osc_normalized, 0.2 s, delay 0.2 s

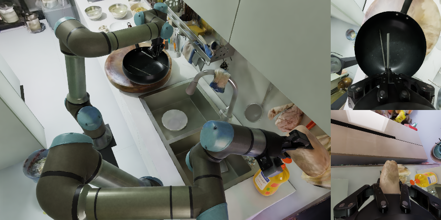R 473 -414 738, 82 -41 -41, -37 18 -91, 54. L 512 521 420, -17 -5 -98, 95 27 -18, 5. Camera -28 -479 1334, 32 53 -79, 85 -52 0

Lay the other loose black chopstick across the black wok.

[0.000, 0.000, 0.000, 0.000, 0.000, 0.000, 0.54, -0.008, 0.051, -0.012, -0.002, 0.006, 0.019, 1.00]
